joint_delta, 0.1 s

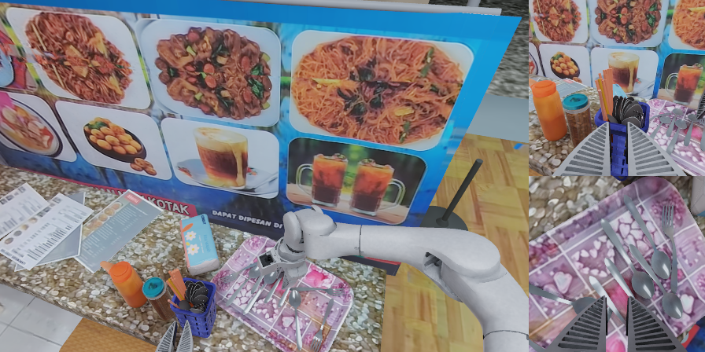R joints 35 -26 -101 -97 15 -48 58, 516 11 79, 10 13 -99, 93 35 13, 28. L joints 139 48 -16 -157 -34 -5 40, 336 271 199, 93 3 -37, 4 -100 1, 21. Camera 20 46 1029, 71 1 -70, -1 -100 -3

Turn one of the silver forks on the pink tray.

R490475509511533414506501 L500500500500500500500501
